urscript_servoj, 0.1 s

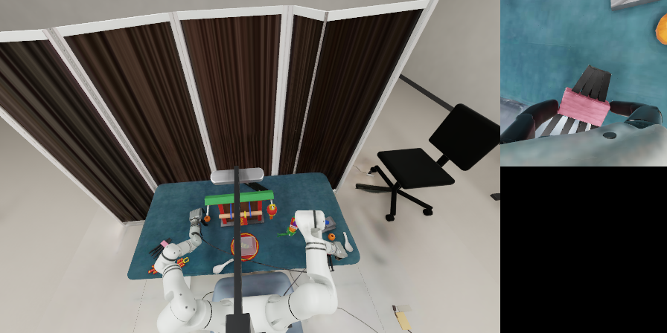R joints 86 -74 -45 -104 -123 -32 -170, 279 -455 88, 25 36 -90, 14 -93 -33, 55, tips 0 94 122, -9 138 139, -14 82 80, -29 82 69, -48 84 66. L joints -57 -96 -12 -48 17 36 27, 568 282 58, 14 -48 -87, 96 30 -1, 90, tips -1 72 131, 10 153 139, 14 82 76, 29 81 63, 47 85 58. Camera -106 -20 1255, 69 -2 -73, -7 -100 -4
servoj([1.4981, -1.2947, -0.7911, -1.8154, -2.1514, -0.5544, -2.9684]) # right
rq_move(110) # right
set_thumb([0.000, 0.094, 0.122]) # right
set_index([-0.009, 0.138, 0.139]) # right
set_middle([-0.014, 0.082, 0.080]) # right
set_ring([-0.029, 0.082, 0.069]) # right
set_little([-0.048, 0.084, 0.066]) # right
servoj([-0.9989, -1.6804, -0.2175, -0.8350, 0.3023, 0.6351, 0.4789]) # left
rq_move(15) # left
set_thumb([-0.001, 0.072, 0.131]) # left
set_index([0.010, 0.153, 0.139]) # left
set_middle([0.014, 0.082, 0.076]) # left
set_ring([0.029, 0.081, 0.063]) # left
set_little([0.047, 0.085, 0.058]) # left

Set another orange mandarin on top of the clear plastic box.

servoj([1.3930, -1.1524, -0.7443, -1.8208, -2.2673, -0.4518, -2.9127]) # right
rq_move(228) # right
rq_move(1) # left
set_thumb([-0.001, 0.073, 0.130]) # left
set_index([0.010, 0.152, 0.139]) # left
